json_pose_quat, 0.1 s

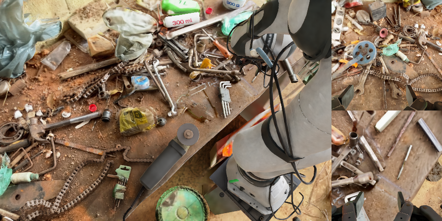R 256 -626 80, -1 2 -100, -87 -49 0, 61. L 345 384 396, 46 0 -89, 4 -100 2, 89. Camera 69 9 970, 30 -28 -91, -68 -73 0
{"right": {"position": [0.256, -0.626, 0.080], "rotation": [0.006, -0.864, 0.503, 0.009], "gripper": 0.061}, "left": {"position": [0.345, 0.384, 0.396], "rotation": [0.007, 0.971, 0.023, 0.239], "gripper": 0.089}}

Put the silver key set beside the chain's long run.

{"right": {"position": [0.260, -0.574, 0.087], "rotation": [-0.001, -0.914, 0.407, 0.001], "gripper": 0.064}}
